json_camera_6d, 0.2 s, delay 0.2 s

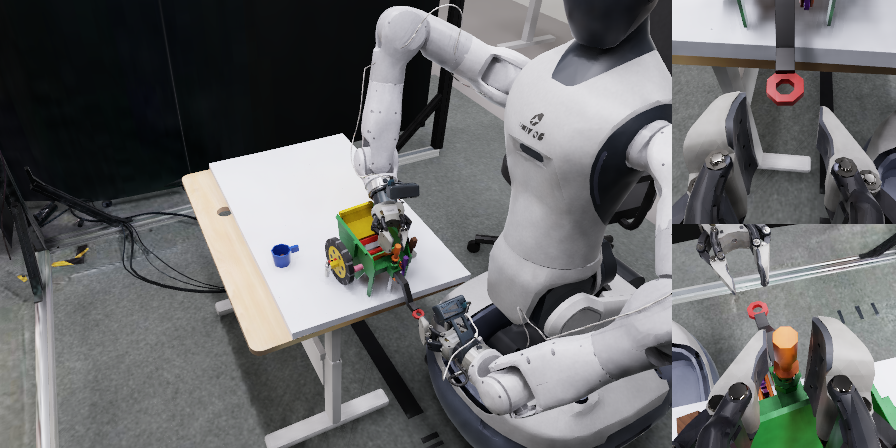R 140 55 1217, 16 86 -48, -98 9 -17, 23. L 209 220 1193, -49 -38 79, 86 -32 39, 38. Camera 971, 0 -78 -63
{"right": {"position": [0.140, 0.055, 1.217], "rotation": [0.105, -0.497, -0.862, -0.981, 0.089, -0.171], "gripper": 0.023}, "left": {"position": [0.209, 0.220, 1.193], "rotation": [-0.103, -0.870, -0.481, 0.864, -0.318, 0.390], "gripper": 0.038}}

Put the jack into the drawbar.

{"right": {"position": [0.142, 0.040, 1.199], "rotation": [0.120, -0.368, -0.922, -0.981, 0.096, -0.166], "gripper": 0.022}, "left": {"position": [0.192, 0.209, 1.218], "rotation": [-0.109, -0.875, -0.472, 0.873, -0.311, 0.375], "gripper": 0.037}}
